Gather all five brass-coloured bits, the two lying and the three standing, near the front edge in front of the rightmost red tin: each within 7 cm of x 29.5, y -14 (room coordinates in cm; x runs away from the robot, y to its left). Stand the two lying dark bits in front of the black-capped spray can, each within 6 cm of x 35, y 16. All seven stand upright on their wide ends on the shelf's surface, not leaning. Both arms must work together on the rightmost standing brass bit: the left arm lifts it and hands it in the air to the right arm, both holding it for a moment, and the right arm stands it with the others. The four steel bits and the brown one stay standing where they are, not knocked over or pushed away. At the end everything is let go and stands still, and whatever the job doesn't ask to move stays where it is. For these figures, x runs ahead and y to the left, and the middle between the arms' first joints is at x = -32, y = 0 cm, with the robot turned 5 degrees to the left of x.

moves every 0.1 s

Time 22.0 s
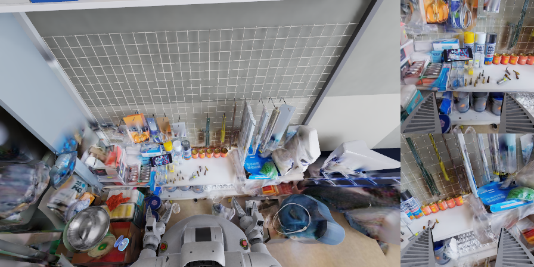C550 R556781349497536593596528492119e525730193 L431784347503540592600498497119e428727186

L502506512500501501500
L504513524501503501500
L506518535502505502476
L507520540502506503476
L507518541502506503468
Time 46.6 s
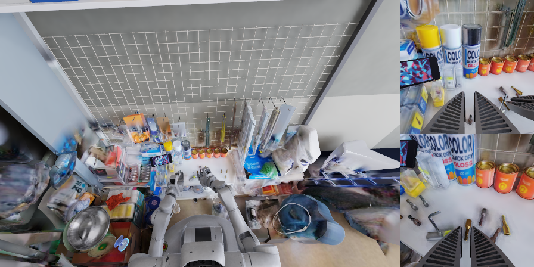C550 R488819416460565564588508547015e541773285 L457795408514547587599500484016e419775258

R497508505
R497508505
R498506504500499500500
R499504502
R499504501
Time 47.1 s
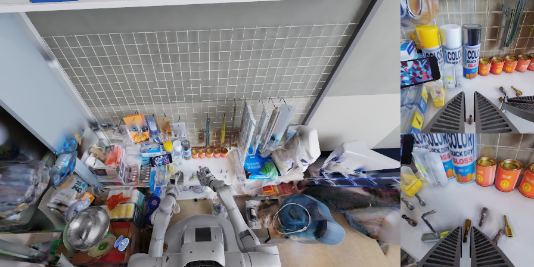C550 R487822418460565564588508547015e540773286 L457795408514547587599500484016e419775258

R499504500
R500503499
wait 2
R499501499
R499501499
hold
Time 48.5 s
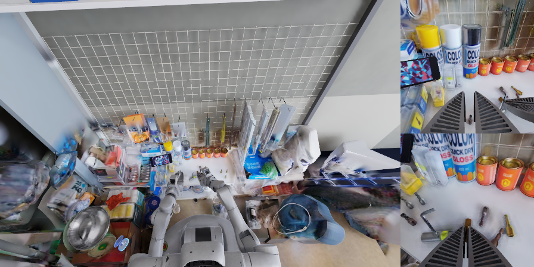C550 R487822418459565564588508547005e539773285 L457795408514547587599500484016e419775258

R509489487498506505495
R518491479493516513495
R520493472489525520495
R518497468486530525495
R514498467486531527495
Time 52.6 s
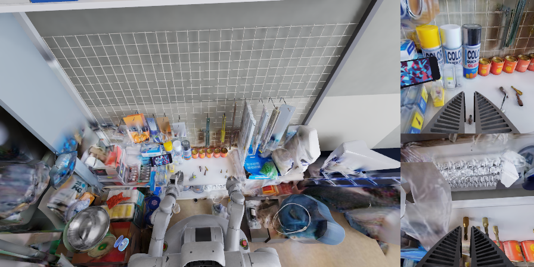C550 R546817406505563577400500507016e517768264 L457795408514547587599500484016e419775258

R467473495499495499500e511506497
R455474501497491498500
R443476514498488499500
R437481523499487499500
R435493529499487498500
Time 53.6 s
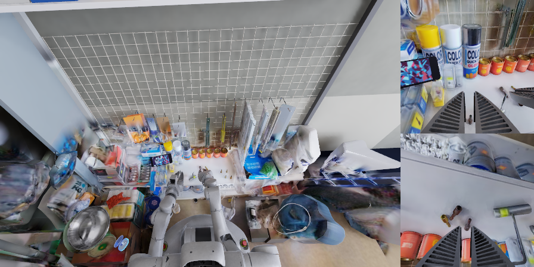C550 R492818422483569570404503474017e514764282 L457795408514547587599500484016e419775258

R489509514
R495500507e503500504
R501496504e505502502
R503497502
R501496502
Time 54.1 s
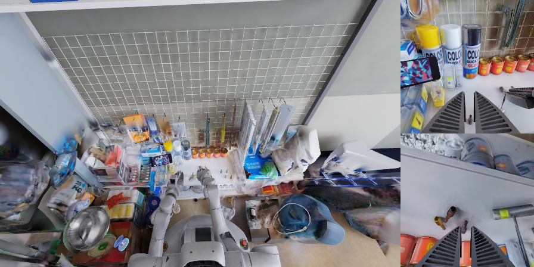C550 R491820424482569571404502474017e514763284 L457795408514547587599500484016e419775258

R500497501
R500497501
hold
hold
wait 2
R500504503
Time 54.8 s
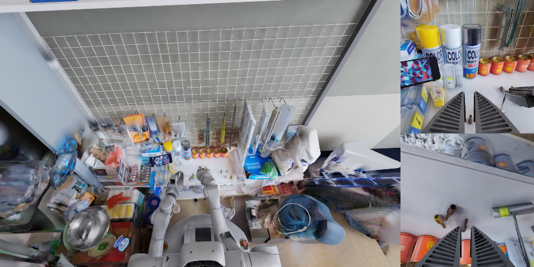C550 R490819425482569571404502474017e514763284 L457795408514547587599500484016e419775258

R500507507501499500500
R500507507
R501507505
R500506503e507503504
R501505502e508503504
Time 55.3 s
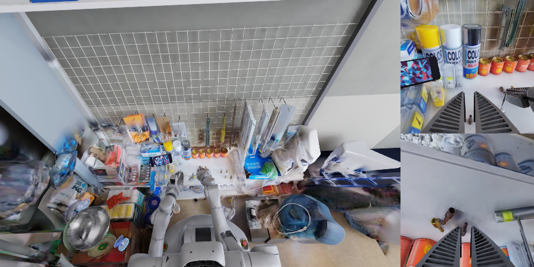C550 R490822427482568571404502473017e515764285 L457795408514547587599500484016e419775258

R502504501
R500503501
R498501501
hold
hold
hold
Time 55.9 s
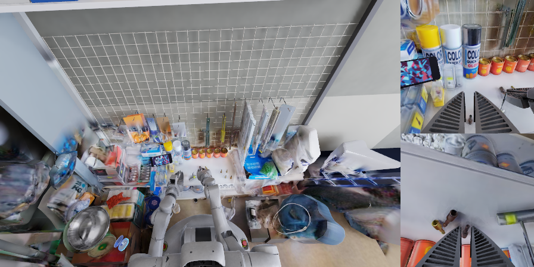C550 R490823427482568571404503473017e516764285 L457795408514547587599500484016e419775258

hold
hold
hold
R500500500500500500483
R500500500500500500483
R500500500500500500494
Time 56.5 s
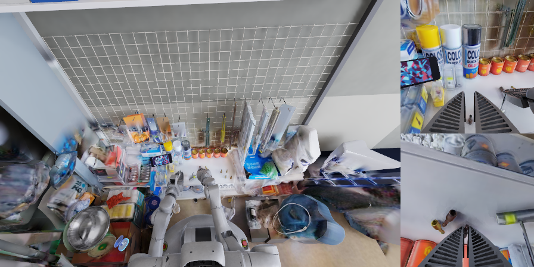C550 R490823427482568571404503473006e517765286 L457795408514547587599500484016e419775258

R500501500500500500494
R499495500500496496494
R498488501501492493494
R499487503504483485494
R501489504507475477494
R506493506509471472494
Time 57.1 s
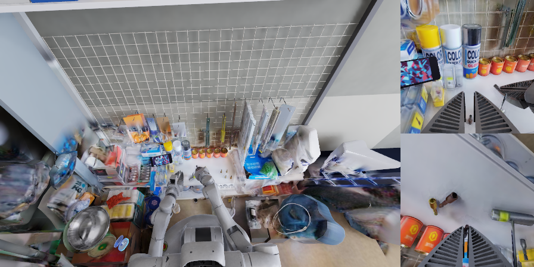C550 R485818427476568570419526447006e530768291 L457795408514547587599500484016e419775258

R510493508510470471494
R509491511511469472494e556500522
R508490512512469472494e550494521
R502493508512469472494
R503493509513469472494
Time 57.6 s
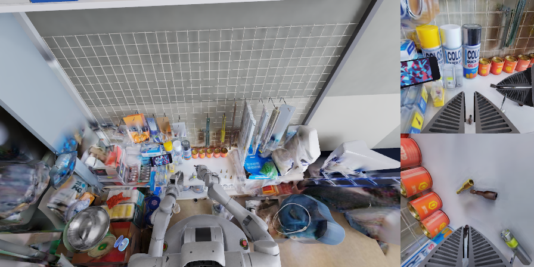C550 R484816428470567568480565427006e556767301 L457795408514547587599500484016e419775258

R504492510514469473494
R503492510514469473494
R502494509514469473494
R501493509515468473494
R501493509516468473494
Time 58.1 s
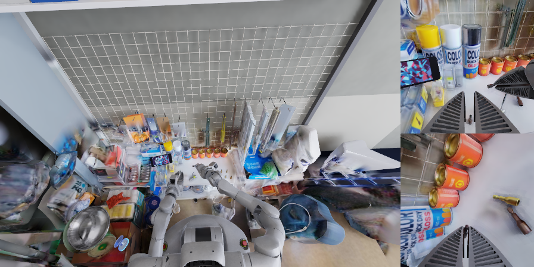C550 R483815430463566566544575450006e572758311 L457795408514547587599500484016e419775258

R500492510517469474494e515478518
R498492509517469475494e510480517
R496496506516468475494
R496497506517468475494
R497494508518469476494
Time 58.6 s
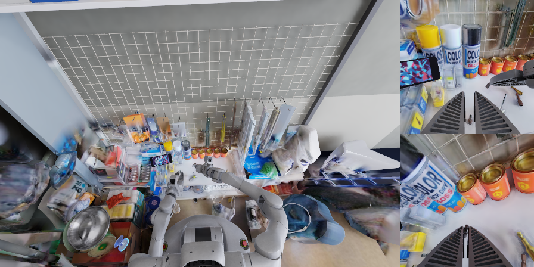C550 R480814433454564561587547516006e577746320 L457795408514547587599500484016e419775258

R496495508519469477494
R496495508519469477494
R495497508519471478494
R493497508519472480494e494489511
R493502506513481487494e491497506
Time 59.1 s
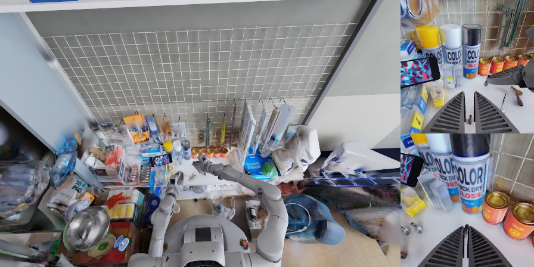C550 R478814437447563557574501567006e577737327 L457795408514547587599500484016e419775258

R494510503506490493494
R495509502503496497494
R496503502
R497503501
R498505500
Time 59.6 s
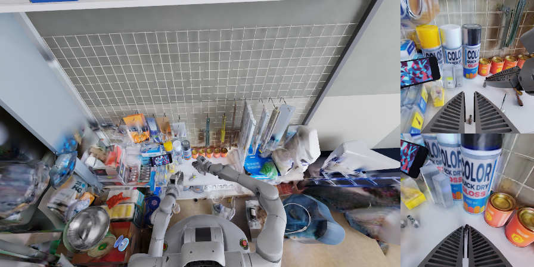C550 R478816438447563556570495571006e575738328 L457795408514547587599500484016e419775258

R497504498
R498503498
R498502498
R498502498
R498502498
R498501498
R498501499
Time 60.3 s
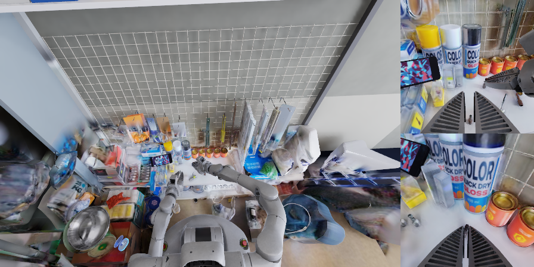C550 R477817437446563556570495572006e574738327 L457795408514547587599500484016e419775258

hold
hold
hold
hold
R500500500502500496494
R499500499504500492494
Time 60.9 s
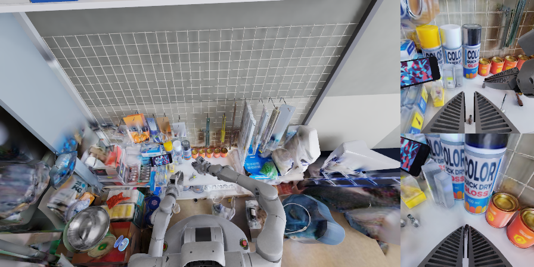C550 R477817437448563558570492571006e574738327 L457795408514547587599500484016e419775258

R499500497504500492494
R499500498502500495494
R500500499501500498514
R500500499500500499513
R507493492503495501512
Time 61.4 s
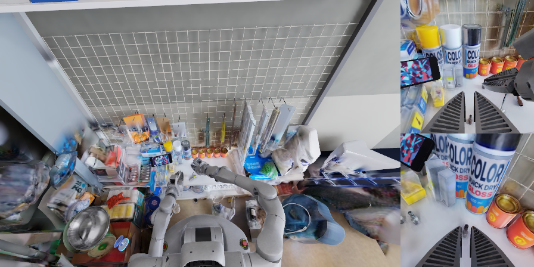C550 R476817437452564560569486571016e573738328 L457795408514547587599500484016e419775258

R513486485506491504500
R523485477510485510500
R528489470512480514500
R534499471507497511500
R534503476500516507500
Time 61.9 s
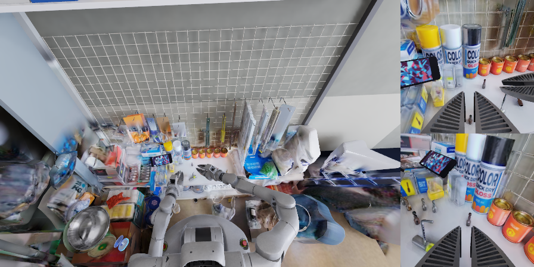C550 R487811425434545560560484578018e593740314 L457795408514547587599500484016e419775258

R521504479494529504500
R513505487494522501500e503512485
R507503487493523501500e491519492
R509508489493519500500
R502509484491524501500
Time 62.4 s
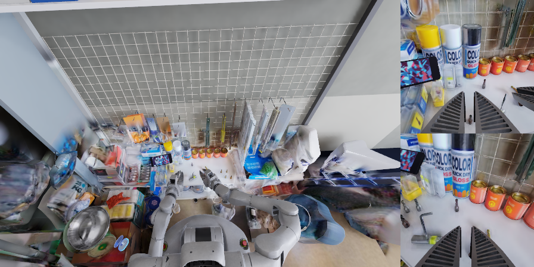C550 R495814420463551578588491547018e592747307 L457795408514547587599500484016e419775258

R510505492489537502500
R522520483485545503500e369602429
R496507489492525504500e378591424
R519534477485536504500e322574400
R536556471480540504500e320538409
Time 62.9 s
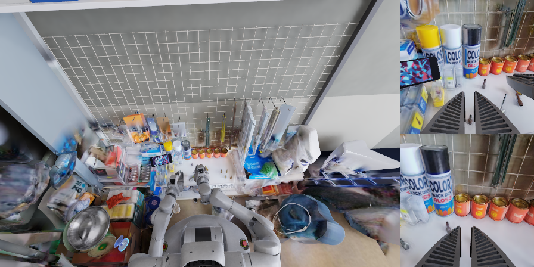C550 R491802425492550586600499510018e559768297 L457795408514547587599500484016e419775258

R540566468477541506500e334503429
R532568463478530505500e384489452
R512554464483517504500e433486472
R490525479492504503500
R496503497
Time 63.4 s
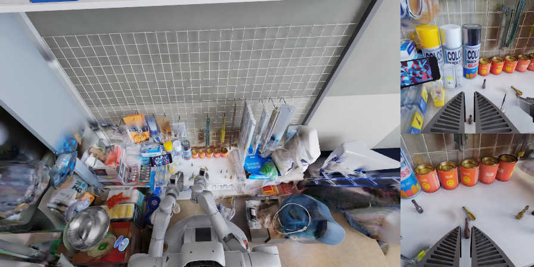C550 R499819416515566573598502479018e522769281 L457795408514547587599500484016e419775258

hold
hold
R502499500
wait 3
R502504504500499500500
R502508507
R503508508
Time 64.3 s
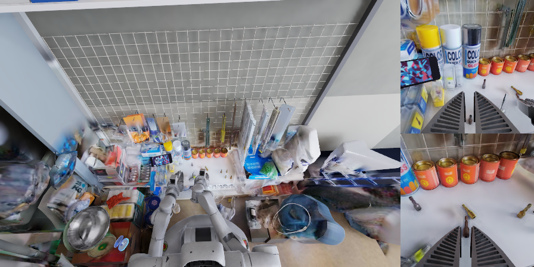C550 R500822417515567573598501479018e522769281 L457795408514547587599500484016e419775258

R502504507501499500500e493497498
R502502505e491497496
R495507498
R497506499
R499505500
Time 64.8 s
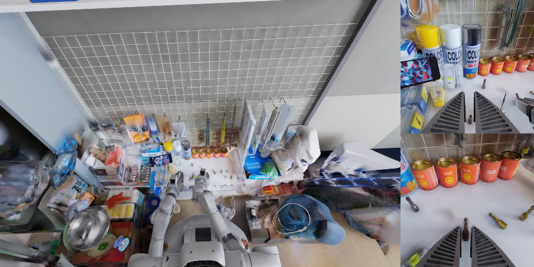C550 R501823419514566574598501480018e520768281 L457795408514547587599500484016e419775258

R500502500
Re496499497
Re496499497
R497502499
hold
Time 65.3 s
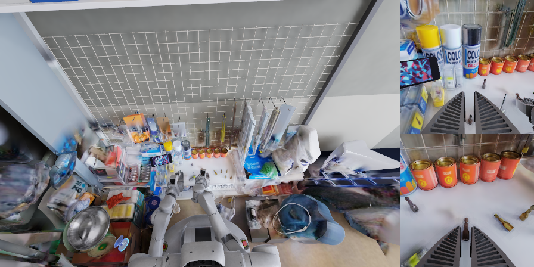C550 R501823419514566574598501480018e519767280 L457795408514547587599500484016e419775258

hold
R499500500500500500482
R500500500500500500482
R501500500500500500490
R501501500500500500490
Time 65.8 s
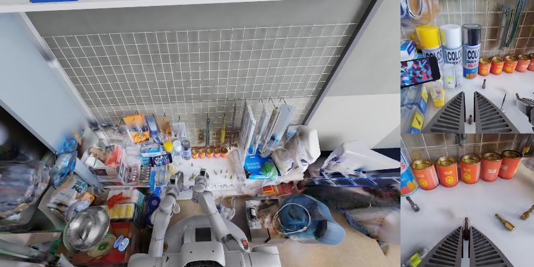C550 R500823419514566574598502480011e520768280 L457795408514547587599500484016e420775258

R503492498501497499490 L509499500500502496500
R505483497503493497490 L519499499501503491500
R508479495508483492490 L531499499500507482500
R509480492512474489490e564526474 L539501497498511474500
R518484490515470486490e590523471 L545500498494514469500
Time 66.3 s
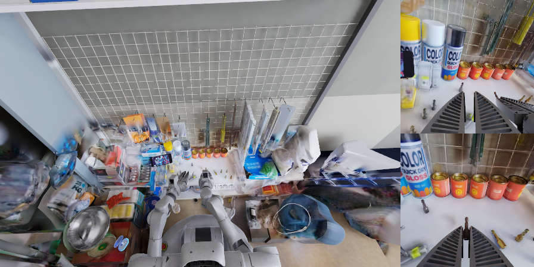C550 R503814418498554584599493507011e538774273 L471794407538540583592471472016e421775257

R518486488517468485490 L550501499491516467500
R519486490520468486490 L553498502488517468500
R519486490521468487490 L553499503485518469500
R517487488522468488490 L551497505485516475500
R516489490521472490490 L546497508486513481500
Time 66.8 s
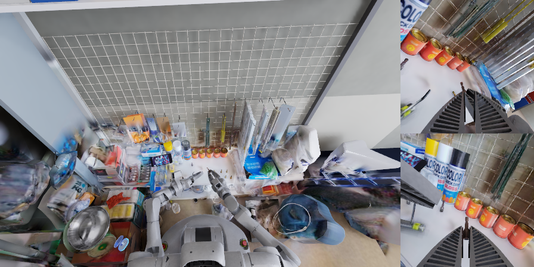C550 R508806414462529588581466547011e582771265 L494795406575527561557427463016e422775273

R513494492514482494490e530484497 L528495506492507490500
R513492492515482496490 L519497507497503496500e497495518
R510489493518480498490 L522500507499502498500e498496513
R511489495515484498490 L512503507
R508488495511488499490 L504499504
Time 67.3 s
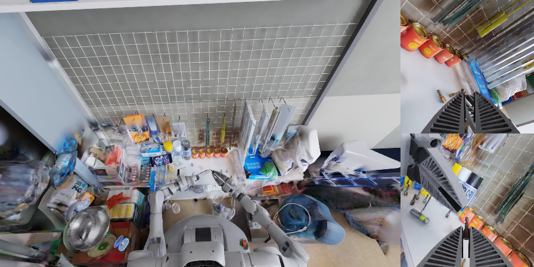C550 R515802410435509575560445558011e591765269 L506795409581524553547419465016e423773283

R508488495509490500490
R505491498505494500490
R500494500 Le495499500
R497497500 Le495499500
R497497500 L498501501
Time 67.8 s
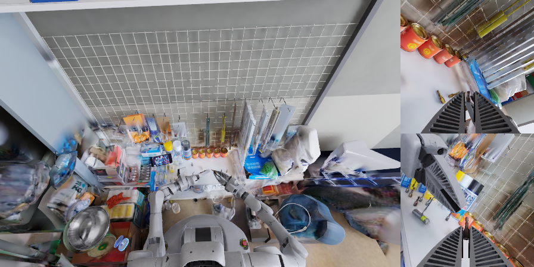C550 R517800409430505571556442559010e591765272 L506794410582524553546419465016e422772284

R497497500
R497498499
R498498500
R499498500
hold
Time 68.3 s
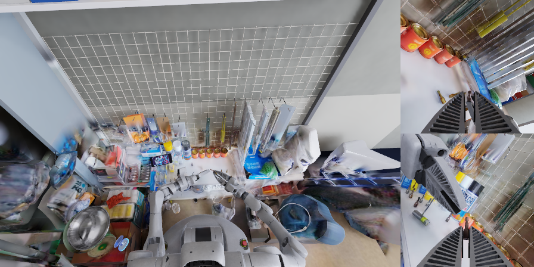C550 R517800409430505571556441559010e591765273 L506795410581524553547419465016e422772284

hold
hold
L507502504499501500500
L513504509
L513503510
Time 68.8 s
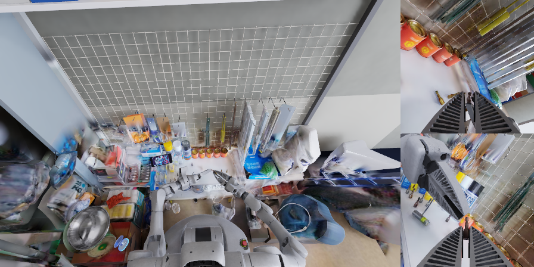C550 R516799409430505571556441559010e591765273 L509795411582524552546418465016e422772286

L511503509500501501500
L507502506e497496509
L503500504
L499501502500499500483
L500500501500500500483
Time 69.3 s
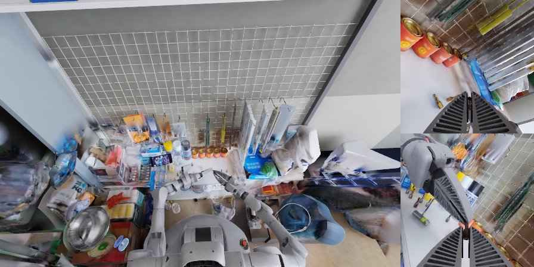C550 R516799409430505571556442559010e591765273 L512796414582525551546419465006e422770290

L500500500500500500495
L500500500500500500495
L500500499500500500495
hold
R500500500500500500514
R500500500500500500512
R506503496497502500511
R511506493493504499500
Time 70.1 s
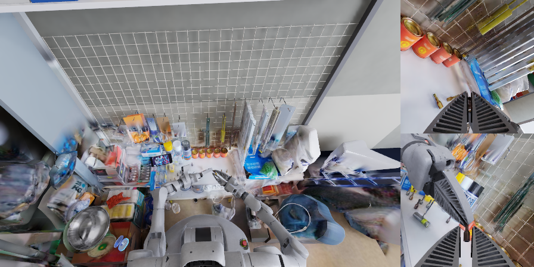C550 R517799408430506571556443560020e593764271 L512796414582525551546419465006e422770290

R515517498480510499500 L494498504501499502495
R514521504473514499500 L487496507503498504495
R506520498479509498500 L489497505503499503495e490498500
R505519501479511499500 L479502510507496511495e485498496
R505515504482511500500 L482503509506497510495
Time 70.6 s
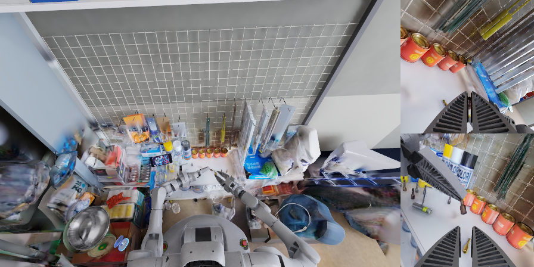C550 R520807409444534576568467565021e599759268 L506795417578529556555426462006e418770289

R505514508480514500500 L475501512509496514495
R505510507484512501500 L483503509506497510495
R502511510480515502500 L470504516510495519495
R504517515475520503500 L453511524514493532495
R500508513482515501500e459520537 L465503517510496522495
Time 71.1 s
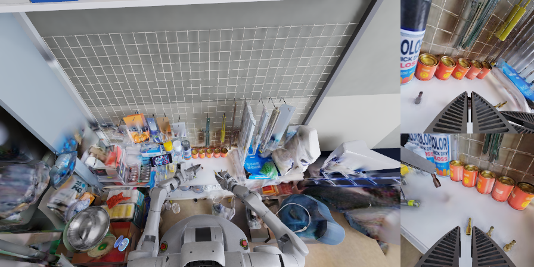C550 R522815413463560571584491553021e590764279 L491799424560543567579456457006e413768288

R497504512490509501500e466513526 L463507518507498522495
R500513512491508501500 L449516526508497533495
R501509509495505501500 L444518530506498533495
R501501504 L450519527503499526495
R502501500 L462522520501499516495
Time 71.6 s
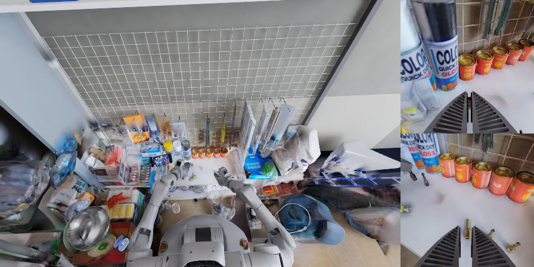C550 R521818416468566568589496546021e580768286 L469809434534560572590499457006e405761296

R502501500 L476522513501499507495
R502501500 L489515507
R502501500 L496508502
R502501500 L499505500
R502501500 L499505500
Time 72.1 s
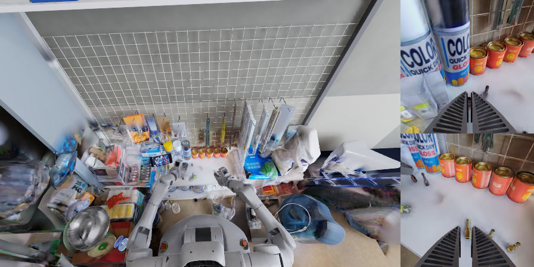C550 R521818416468566568589496546021e580768287 L465814437532561573591503458006e404759298

L499504500
L500502500
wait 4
R499504504 L500501500500500500514
R498508508 L500501500500500500513
R496507508 L498490490500500499511
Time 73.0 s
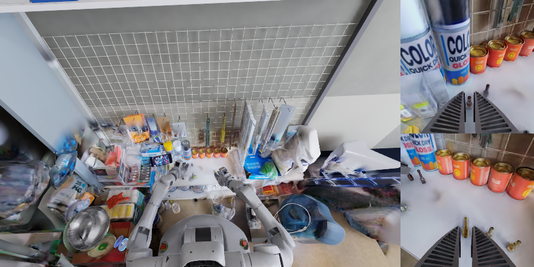C550 R522821417468567567589497545021e580768287 L465815437531561573591503458016e404759298

R496504507 L496479480
R496504504 L502470467500498491500
R497503502 L509467458499496483500
R497501501 L523471451497495472500
R497501501 L532475449495495464500
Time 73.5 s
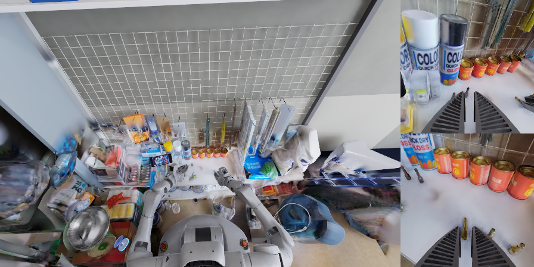C550 R522823419468567568589497545021e579768287 L469797420544549575590476464017e406768279

R497501501 L536480452492496460500
R497500501 L538482456490498459500
R497499501 L535486464489500464500
R497499501 L532489469489501469500
R497499501 L525492477492501479500e514504484
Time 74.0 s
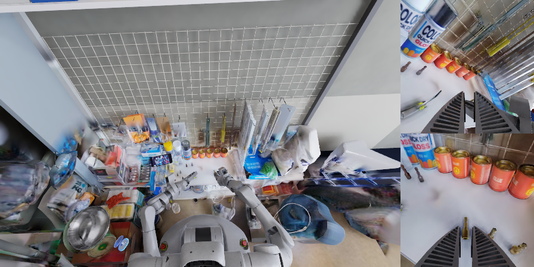C550 R521824419468567567589496545021e579768287 L485788402566526570558423474017e422776261

R499499500 L520494483495501487500e504501488
R499499500 L508499492497500495500
L502501497
hold
hold
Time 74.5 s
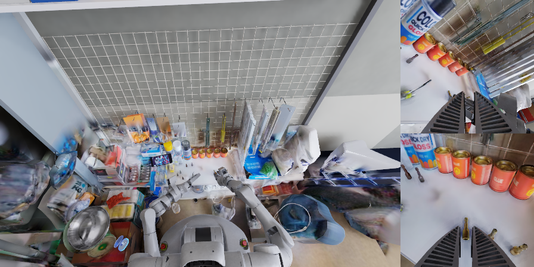C550 R521823419468567568589496546021e579768288 L489787399568524569552418476017e423776260

hold
R500499500499500500479 L509503505500504500500
R500499500499500499479 L518508511500507500500
R500500499500501500490 L529512520500512500500
R500501499500501500490 L534514526501515500500e472483564
